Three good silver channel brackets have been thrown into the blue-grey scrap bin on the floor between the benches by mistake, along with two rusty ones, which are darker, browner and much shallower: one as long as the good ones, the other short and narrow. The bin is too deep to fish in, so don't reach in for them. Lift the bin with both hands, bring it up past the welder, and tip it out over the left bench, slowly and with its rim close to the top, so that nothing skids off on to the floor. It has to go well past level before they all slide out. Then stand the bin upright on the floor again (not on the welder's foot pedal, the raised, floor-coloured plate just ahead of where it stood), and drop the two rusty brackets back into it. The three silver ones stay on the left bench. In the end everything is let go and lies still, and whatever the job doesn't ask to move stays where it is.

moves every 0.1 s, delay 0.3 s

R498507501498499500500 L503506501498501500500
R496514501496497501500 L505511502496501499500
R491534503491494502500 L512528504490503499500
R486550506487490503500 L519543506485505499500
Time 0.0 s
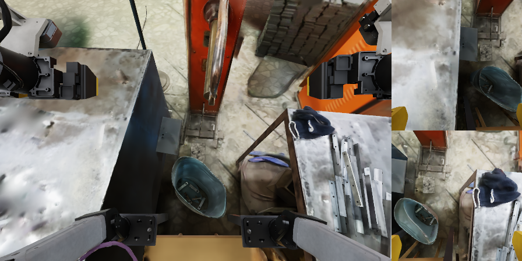C564 R570564312499589546600500503093 L433565313500589545600500500093

R479568509484486504500 L526558507480507499500
R476576511484483504500 L528564508478506499500
R474580511486482505500 L528567508479505500500
R473579511488482505500 L529567507480505501500
R472578511491483506495 L529568505482505502495
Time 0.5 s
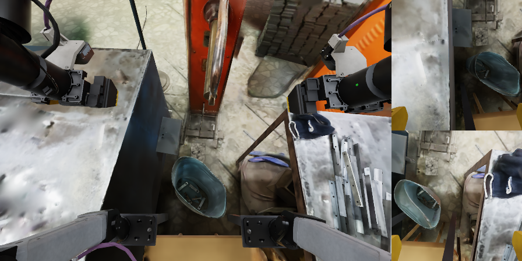C564 R565586312492596525599505512093 L441582314506597525600496491093

R471579510493483506495 L529568505483505503495
R471579508496483507500 L527570503485504503500
R471580506497484507500 L526572502486504504500
R470580505500484507500 L524574500488503504500
R469580504502484507500 L523575499489503505500
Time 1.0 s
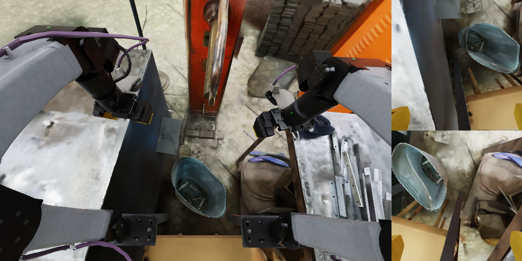C564 R556620311484599502595515529089 L453610317506600498598493482089

R468579503504484507500 L521578498490503505500
R468580502506484507500 L519580497491503506500
R468579501508485507494 L516583495493503506494
R468579500510485507494 L513585493495503506494
R468576500512485507500 L510586492497502505500
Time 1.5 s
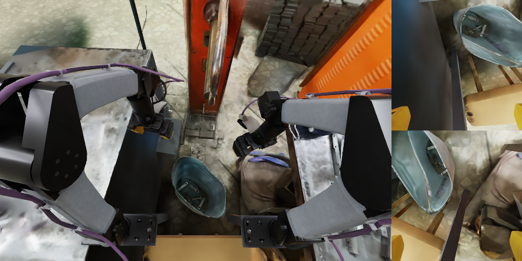C564 R546654308480598492587522545089 L463641317501598481597494477089

R468574501514485507500 L508585492498502505500
R468572501516486507500 L506586492501502504500
R468571501517487508500 L505587491502502504500
R469567501517488508495 L504584491504502503500
R470563503517489507495 L503581492505502503500
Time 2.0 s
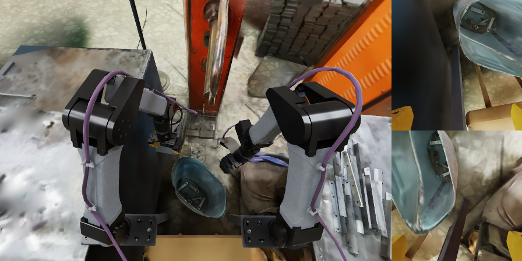C564 R536687301477597494576522561083 L467676314495597475596498473084

R471552511517491507500 L503568498507501501495
R473543517516494507500 L504557504508501500495
R479528517512497506500 L503539506507500500500
R485519513508499504500 L502528505505500501500
R491509507504500503500 L501515501
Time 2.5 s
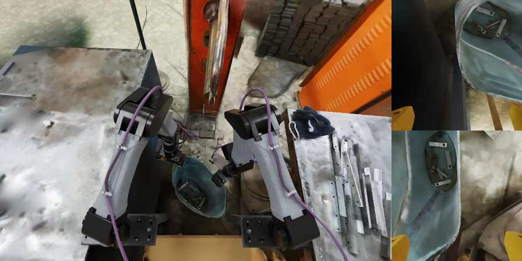C564 R528713296473596503566516574079 L468706309493597479595501470079

R495505502 L500509497
R498504498 L498505494
R499504496 L497505491497500502500
R499504495 L497504490497500503500
R499504495 L497504490496500503500
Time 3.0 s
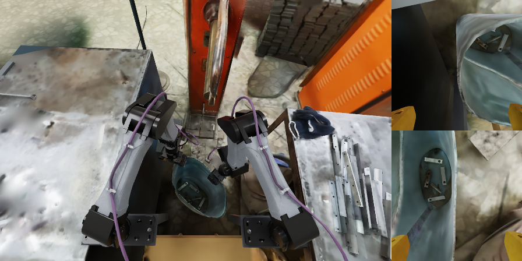C564 R524717300470595510564512576079 L469712313494599486595502470079

R499503495 L497504490497500502500
R498502497 L497502492497500502500
R498500499 L497500492497500502500
L498499494497500501500
L498499494
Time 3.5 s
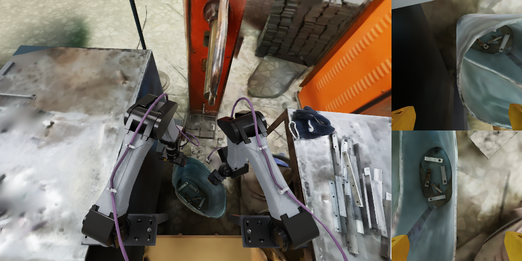C564 R524718299470595509565513575079 L469713312493599486595502470079

L498500496
L499500498
hold
hold
hold
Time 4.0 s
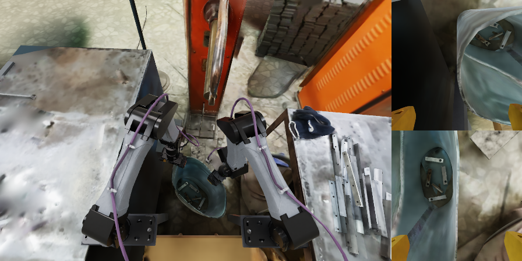C564 R524718299470595509565513575079 L469713310492598484595503470079

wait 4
R498504501500500499495 L501505501502502499500
R496508502499501499495 L502511502504504498500
R491519504499503498500 L504524505507508496500
R490528503497504497500 L507535510511512494500
R491537500495504496500 L508542513513512493500
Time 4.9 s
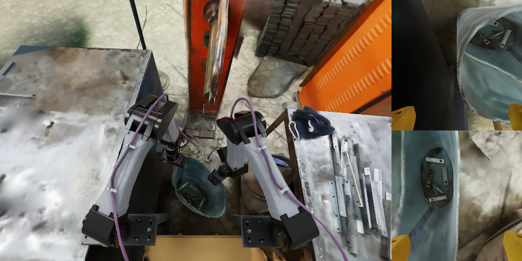C564 R523718300469595510564513575075 L468714310492598483595503470079

R494541498494504494500 L509544516515510492500
R498539496493504493500 L509538518515508493500
R501535493493503492500 L509532518514506493500
R505526491494503492500 L510521519512504494500
R508520491495502492500 L510514519511503495500
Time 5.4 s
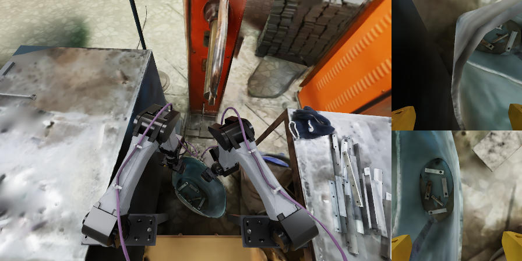C564 R515731305467594511565514575075 L467730307494599490592502462079

R511512491496502493460 L509506518509503496460
R511508492496502493460 L508501516507502496460
R511506493497502494480 L507499513506502497476
R511506493497501494500 L506499511505502497500
R510505495498501494500 L506499510505502497500
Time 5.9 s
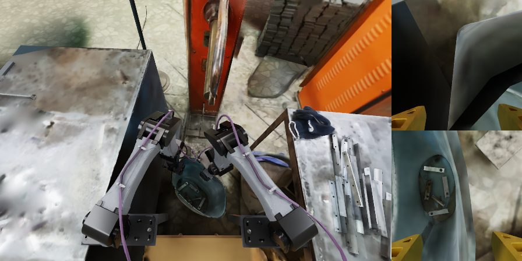C564 R513737304469595508566515574036 L468736309496600497592502460040

R510505494498501494500 L506499510505502497500
R509505495499501495500 L505499508504502498500
R506504495499501497500 L504499504502502498500
R504502497 L503499501
L502499500
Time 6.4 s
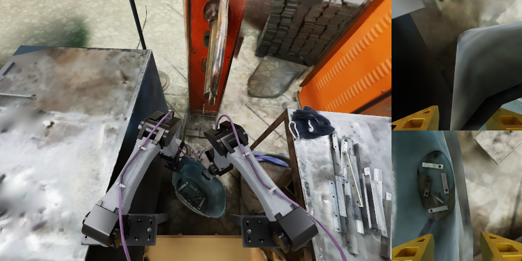C564 R515737303472596506567514573036 L469736311498600501591502459036

hold
R499499501
R499499501
R499499501
hold
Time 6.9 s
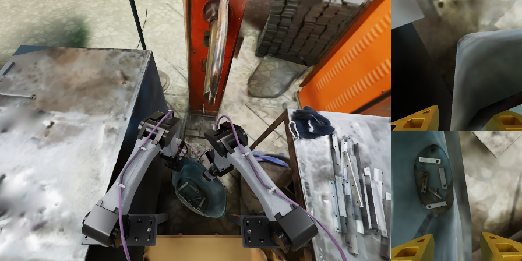C564 R516738302474596506568514572036 L470736312499600502591502458036

hold
hold
R499499501500500500464 L500499500500500500464
R499499501500500500464 L500499500500500500464
R500500500500500500486 L497499502501499502485
R499500499499501500494 L498499503501496501492
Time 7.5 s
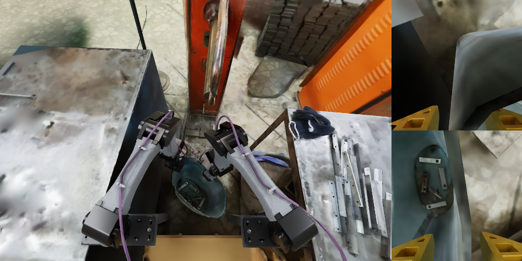C564 R516738303475597506568513572014 L471736311501600500591499458015

R500500499499502500494 L498499503501495500492
R500500500499502500494 L499499503501495500492
R499495500 L502496503500497499492
R498490500500503502494 L505492502
R495475503502505504494 L515481501500501495492
R491461507504507506494 L525470503500504492492
R487444519510510508495 L539458509502507487492
R480433537517513510495 L550449515503509483492
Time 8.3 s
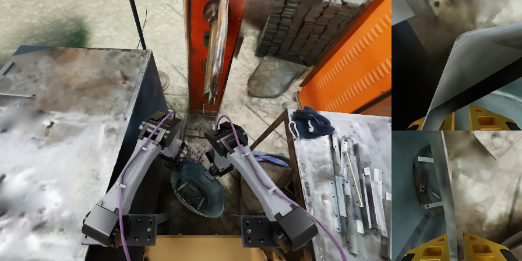C564 R516738301474596506566513574006 L471736310500600501588501452009

R478432543521514512495 L552447519506511482492
R475433550525514513495 L552449518506512482492
R473443552524512514495 L548458516505510483492
R470451553523510514495 L544466512503508484492
R467460552520506515495 L538475508500505485492
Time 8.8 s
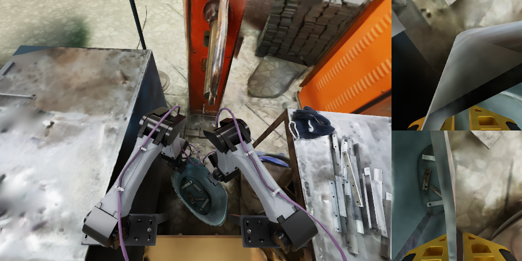C564 R521722296479597512574507567005 L478723310505600505582499442009

R464465550518504515495 L534480504498503485492
R463468550517503516495 L533483502497502486492
R463468550517503516495 L533483502497502486492
R463468551517503516495 L533483503497502486492
R463468550517503516495 L533483503497502486492
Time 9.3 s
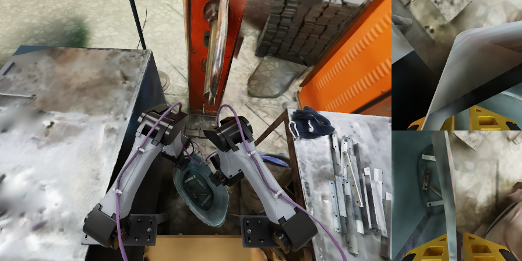C564 R523718296482597518578503563005 L480719313507599510578500438009

R463468551517503516495 L533483503497502486492
R463468551517503516495 L533483503497502486492
R465462551519503515495 L535478504499503486492
R466457552521503515495 L537473506501504486492
R469441557527505514495 L541458511506508486492
R471428560532506514495 L545446516510511486492
R473411565538508513495 L546430525517515487492
R474399571544509513495 L545419532523518489492
R471391575548509512496 L542412536526519489492
R469387578550509512496 L540408538529521490492
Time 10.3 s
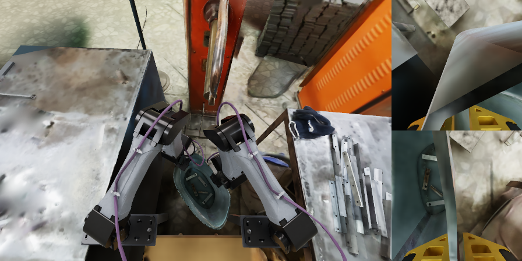C564 R526708295485596525580497560005 L483708314510598515576503435009

R470391573548509509496 L532409539529521492492
R472396566546509507496 L526410538529521493492
R469398564546511508496 L521411536530521495492
R469398562546513508496 L517410534530522497492
R467396561547515509496 L513410531531522499492
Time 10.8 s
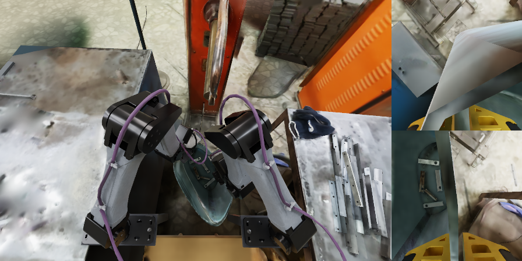C564 R527683301492586550585480548005 L487679323515591539569519430009

R468393561548516509496 L512409529531523500492
R465388562550518511496 L509410524530523502492
R463383563550520513496 L508412520529524504492
R464382560549520513496 L507411518528524505492
R466381556548521513496 L507411515528525505492
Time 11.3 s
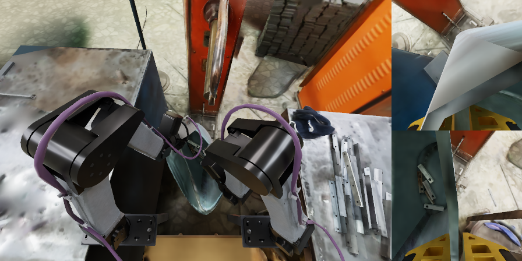C564 R519664307495570571589471534005 L481652331518578560562539432009

R471381551546522512496 L509408513529525506492
R476381547545523511496 L511404512530525507492
R480376544544523513496 L511394513532524508492
R482372541544524515496 L511385515534523509492
R485372538542523515496 L511380513534521511492
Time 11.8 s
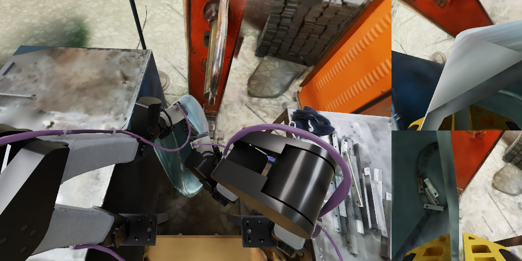C564 R507645315496549587594472520005 L471625338516561577554560441009

R490372535541524516496 L512376511535521513492
R495371531539523517495 L514374505535520514492
R499370527537523518495 L516374500535518515492
R504370523535521519495 L518375495533516516492
R508369520534520520495 L519376491532514518492
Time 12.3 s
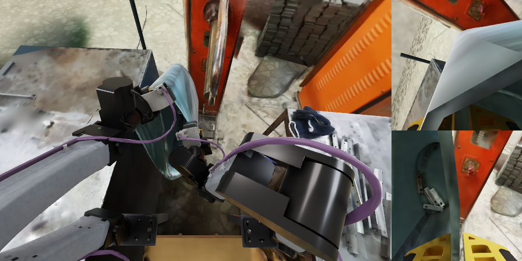C564 R495626322496527596597479510005 L464597340514545588543578454009

R511367518534518521495 L521377485532513518492
R513367516533516521495 L523377480532512519492
R514363514533513522495 L522376475532510519492
R513359512533510521495 L519375471532508519492
R504358514533506521495 L509376470531505519492
